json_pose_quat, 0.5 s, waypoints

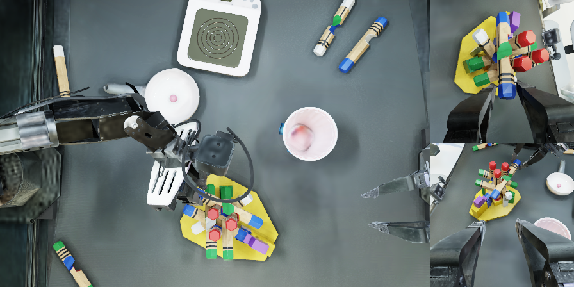R -48 -199 264, -15 85 -51, 98 18 1, 35. L -32 62 149, -53 -41 -74, -85 23 47, 21. Camera 7 -5 863, 7 6 -100, 0 -100 -6
{"right": {"position": [-0.048, -0.199, 0.264], "rotation": [0.375, -0.555, -0.670, -0.321], "gripper": 0.035}, "left": {"position": [-0.032, 0.062, 0.149], "rotation": [0.358, 0.620, -0.698, -0.022], "gripper": 0.021}}

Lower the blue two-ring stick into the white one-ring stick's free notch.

{"right": {"position": [-0.047, -0.197, 0.259], "rotation": [0.371, -0.560, -0.671, -0.314], "gripper": 0.036}, "left": {"position": [-0.033, 0.062, 0.146], "rotation": [0.357, 0.621, -0.697, -0.025], "gripper": 0.000}}
